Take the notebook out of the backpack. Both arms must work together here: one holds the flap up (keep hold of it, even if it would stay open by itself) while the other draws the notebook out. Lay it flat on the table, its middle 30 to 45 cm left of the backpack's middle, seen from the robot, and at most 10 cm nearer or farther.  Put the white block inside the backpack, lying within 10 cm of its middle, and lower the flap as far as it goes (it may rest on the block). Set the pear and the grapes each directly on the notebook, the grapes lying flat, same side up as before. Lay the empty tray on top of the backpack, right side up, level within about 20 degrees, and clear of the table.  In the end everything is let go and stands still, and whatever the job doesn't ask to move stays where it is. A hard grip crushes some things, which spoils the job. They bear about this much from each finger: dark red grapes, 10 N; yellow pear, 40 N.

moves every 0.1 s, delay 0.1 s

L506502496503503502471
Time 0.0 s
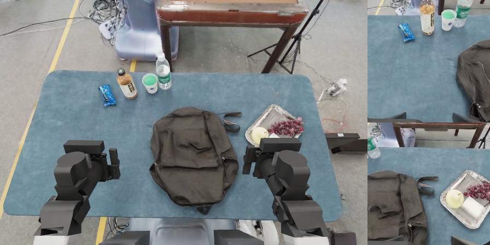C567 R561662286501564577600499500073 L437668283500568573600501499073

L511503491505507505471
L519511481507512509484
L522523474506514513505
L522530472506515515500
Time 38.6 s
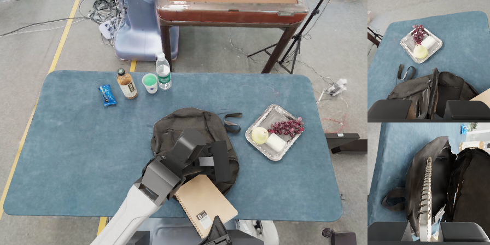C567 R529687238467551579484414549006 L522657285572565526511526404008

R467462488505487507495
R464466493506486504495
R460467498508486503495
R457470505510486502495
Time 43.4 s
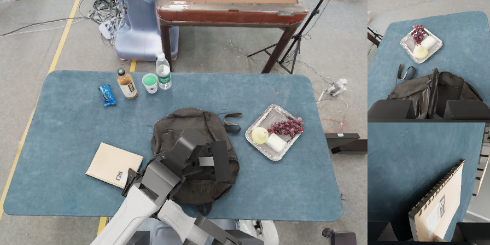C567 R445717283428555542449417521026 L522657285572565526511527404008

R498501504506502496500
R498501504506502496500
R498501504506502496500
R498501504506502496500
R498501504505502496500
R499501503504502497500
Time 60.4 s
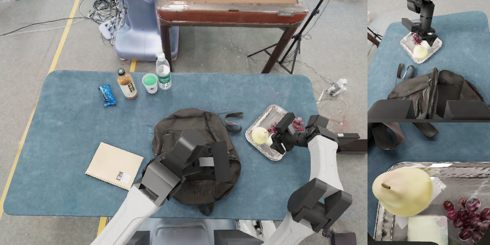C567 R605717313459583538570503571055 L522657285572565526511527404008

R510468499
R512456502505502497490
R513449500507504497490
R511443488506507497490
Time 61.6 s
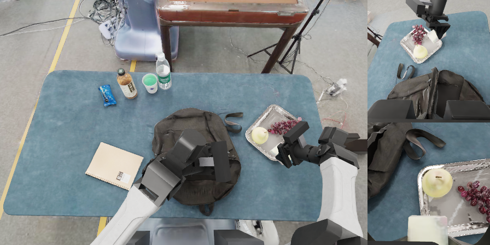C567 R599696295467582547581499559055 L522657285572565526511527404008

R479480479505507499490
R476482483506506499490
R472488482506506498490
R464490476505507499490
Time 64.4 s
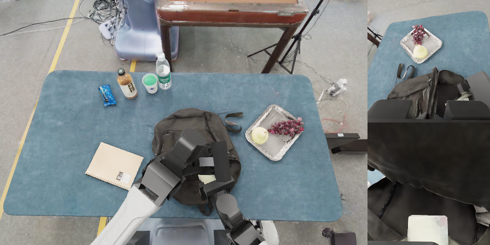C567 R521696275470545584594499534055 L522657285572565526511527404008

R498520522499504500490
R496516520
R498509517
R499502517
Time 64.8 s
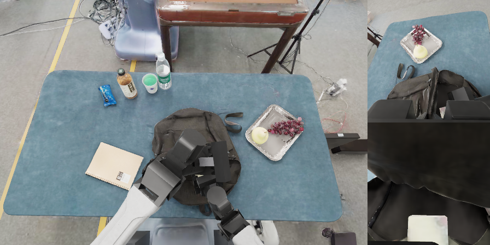C567 R519706279472548583595499532055 L522657285572565526511527404008

R498497518503501502490
R498494516503501502490
R497492516503501502490
R496489518504500502490
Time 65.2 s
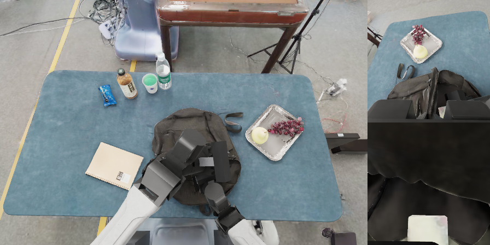C567 R519709281473549583595498531055 L522657285572565526511527404008

R495488519505500503490
R495489519505500503490
R496491518504500502490
R497493517503500501490
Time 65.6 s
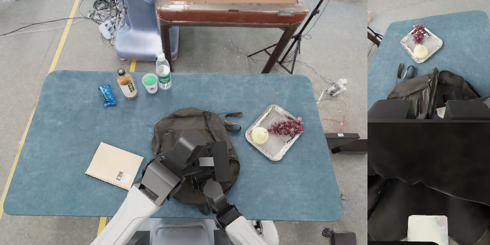C567 R518710284472547584595499532055 L521657285571565527511527404008

R499493515
R501493513
R501493511 L502500499
R501493510 L502500499
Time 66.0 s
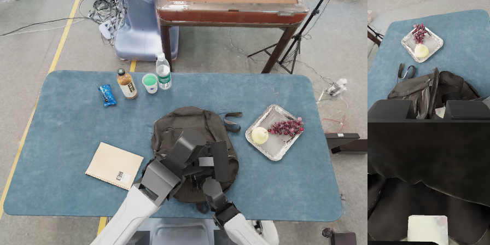C567 R517710285472547584595499532055 L521657285571565527511528405008

R501492510 L502500499
R501492510 L502500499
R501492510 L502500499
R501492510 L502500499
R501492510 L502500499
R501493508
R500494506
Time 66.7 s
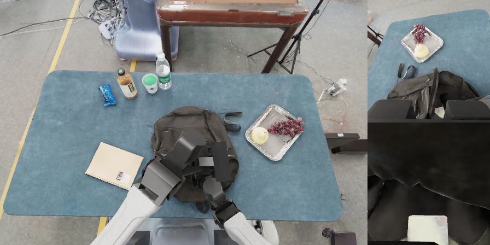C567 R517710286473547584595500531055 L521657285571565527511528405008

R499495503
R498495502
R498495502
R498495502
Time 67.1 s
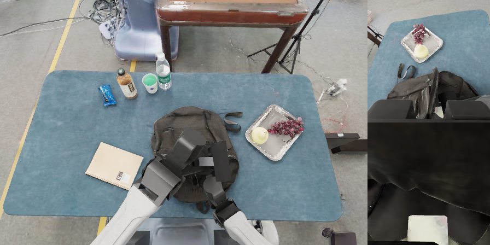C567 R518710287473546584595499531055 L521657285571565527511527404008

R498495502
R498495502
R498496501
R498496501
R499496501
R498496501
R498496501
R499496501
R499496501
R498496501
R499496501
R499496501501500501520
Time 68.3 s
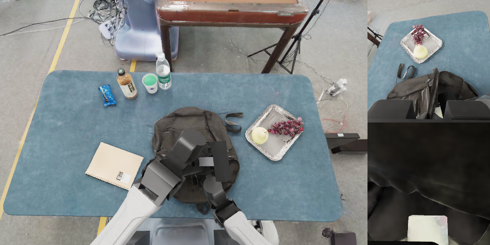C567 R518709287473546584595499531055 L522657285572565526511527404008

R499496501501500501520
R499496501501500501515
R499496501
R499496501
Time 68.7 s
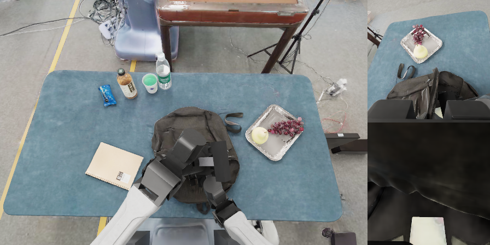C567 R518709287473546584595499531075 L522657285572565526511527404008

R499496501
R499496501
R501490494
R503483487
R505473479
R506468472
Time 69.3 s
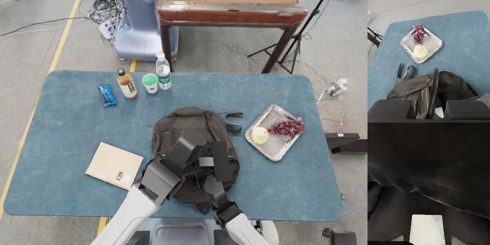C567 R519705285473547584595499531075 L522657285572565526511527404008

R506478475
R508484472
R513490467
R514490468
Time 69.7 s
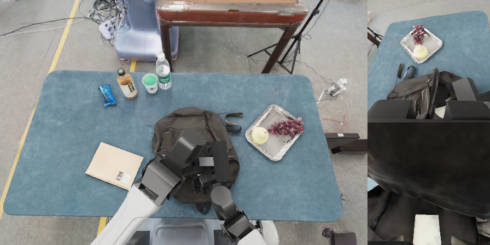C567 R522695277473545585595499531075 L522657285572565526511527404008

R516486470
R520489469
R523489468
R516493477
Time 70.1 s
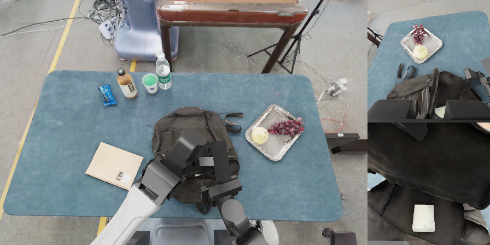C567 R529687268473545585595499530075 L522657285572565526511527404008

R523496488499504500500
R531500494497507499500
R539495496498509499500
R524491498501505500500
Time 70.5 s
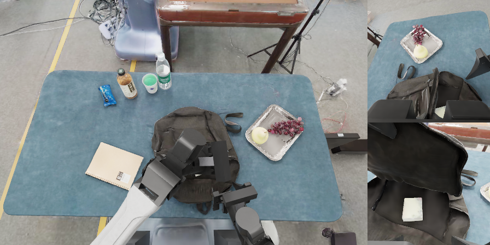C567 R541686265483548586598499520075 L522657285572565526511527404008

R523489504502505501500
R528492507500506501500
R537494509499509500500
R524496506499505500500
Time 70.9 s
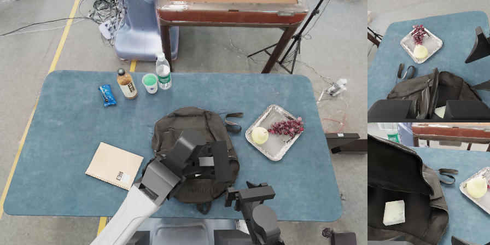C567 R550683267491547588599500510075 L522657285572565526511527404008

R522497508499504500500 L499502496503500500500
R526498511499506500500 L499504492506501500500
R534496514498509500500 L497508487508501501500
R524496511499506500500 L493507485506501503500
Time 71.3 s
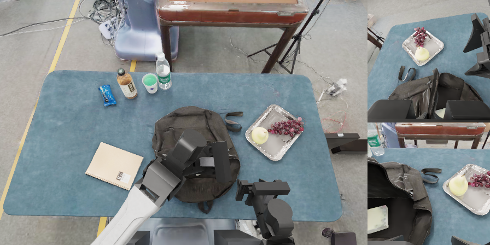C567 R563682271503549587600500497075 L523658285573563528511530405008

R523494515500507500500 L491507480513501502500
R525494520500510500500 L490509473519502502500
R521496517500509500500 L488510475517501504500
R522497517499512500500 L486515475518501505500
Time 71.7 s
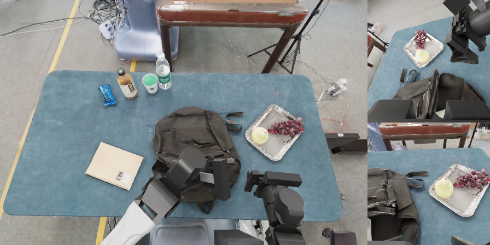C567 R571681277511549586599500488075 L524660278574558534509542409008

R524497518499516501500 L485522476522500504500
R528495524499520501500 L483531473525500505500
R530495526499522501500 L481535473526499507500
R530495527499523501500 L480538476526499507500
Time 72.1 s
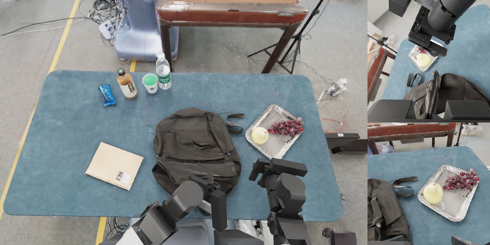C567 R577680285523552582596499473075 L524667269577547544508561421008

R530496527499524501500 L479539478527498507500
R528496528499524501500 L478540481526498508500
R527497528499524501500 L478540484525497508500
R522499526499524501500 L478540487524497508500
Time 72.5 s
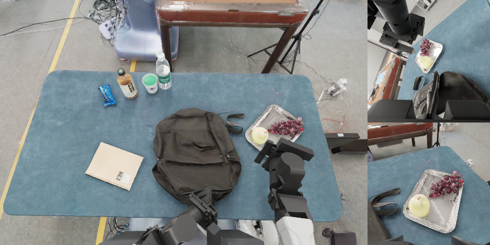C567 R586678295540554574588499453075 L524677261578534552506579439008

R518500524499523501500 L478540489523496508500
R514501520500523501500 L479541491520496509500
R509501518501523501500 L480545492518496511500
R505501517501523502500 L479541494515496511500
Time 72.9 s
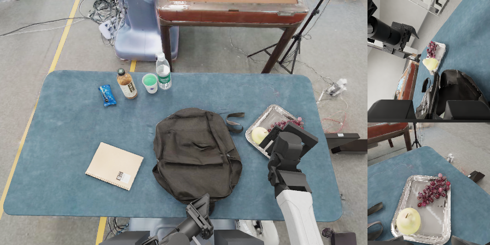C567 R591678302554556563577497437075 L523684257579521557508590456008

R505501518501523502500 L479537496513495511500
R504501520502523501500 L479532498512495510500
R503501521503523500500 L479532499512495510500
R502502521503523500500 L480525500509495510500
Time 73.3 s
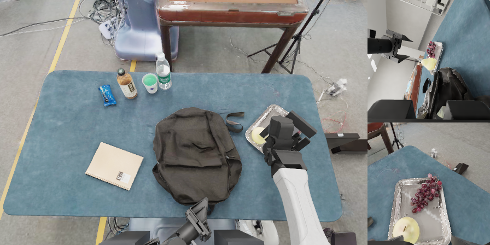C567 R593678308566559546560496420075 L522693255580515559506595468008

R501502522504523500500 L480518501506495509500
R501502523504523500500 L481509502505494507500
R501502524505522500500 L481508503504494506500
R501504524506522500500 L481509503503494506540
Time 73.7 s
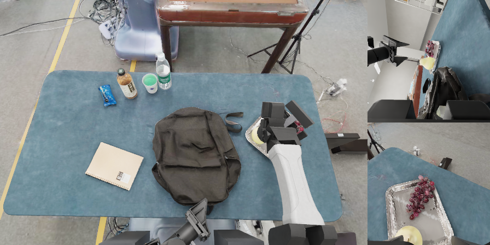C567 R595679314574561528541493409075 L522695254579516559503596471008

R501506523506522500500 L481508503503494506540
R503514524506516499500 L482509502503495506529
R506521526507510499500 L483510501502496506508
R508527520504505499500 L481508492502497506500
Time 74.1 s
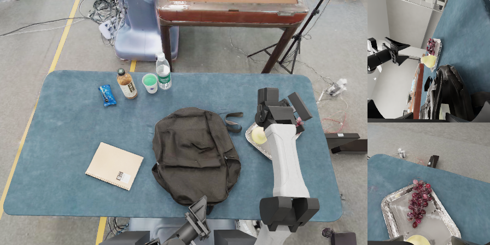C567 R597681320578561517524496403075 L521694255578515561504596472050

R510529517502503499500 L479507483502497506500
R509523509 L475503471502497506500
R507517502 L472497466502496505500
R503513500497501499500 L474482481501493504500
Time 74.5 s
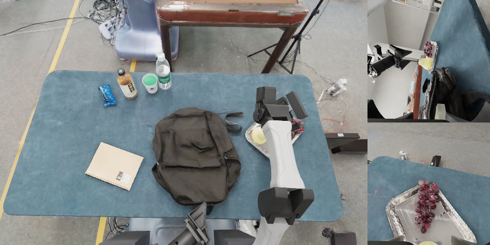C567 R598685325578560518523500403075 L521695247579517559500596472050

R501512500 L477471498501490503500
R500512500 L483460509501489500500
R500511500 L485455519500488498500
R500512500 L481458526499488498500
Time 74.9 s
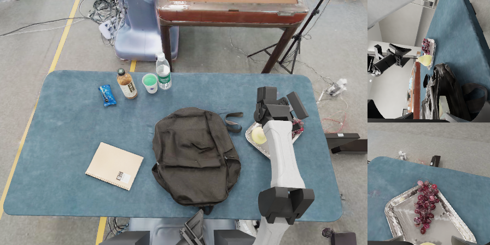C567 R599685325578560518522500403075 L517688244575524561494595471050

R500512500 L475463532498487499500
R500511500 L480474525499490499500
R500511500 L479477523498491499500
R500511500 L474482525497491501500
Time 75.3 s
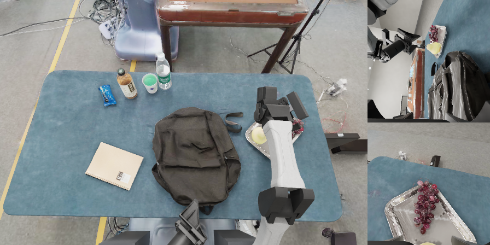C567 R599685325578560518522500403075 L511677253566527570496594467050

R500511500 L469479530496489500500
R500511500 L478480521498493498500
R500510500 L477482519497493498500
R500509500 L472487520496492500500
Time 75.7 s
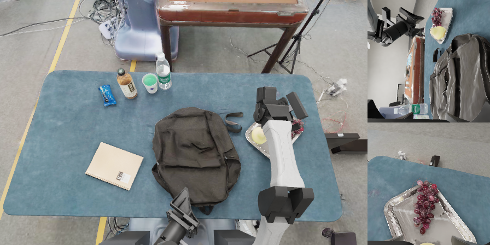C567 R599686325578560517522499403075 L502672261558532574498592462050

R500508500 L465486525495490500500
R499508500 L474486518497493498500
R499507500 L473486515497493497500
R499506500 L469490515495492499500
